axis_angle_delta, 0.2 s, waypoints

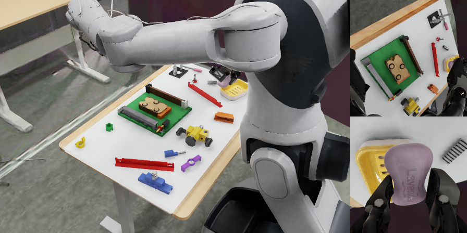R 279 -310 69, 16 -5 -99, 95 -28 16, 45. L 613 41 313, 27 -64 -72, -42 -75 51, 108. Camera -219 846 883, 43 -64 -64, -83 -56 0

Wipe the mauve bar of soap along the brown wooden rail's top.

right position: -1.6 -1.2 -0.5; rotation: -0.42 0.79 -0.44 0.4; gripper: 0.0
left position: 0.0 0.0 0.0; gripper: 10.9
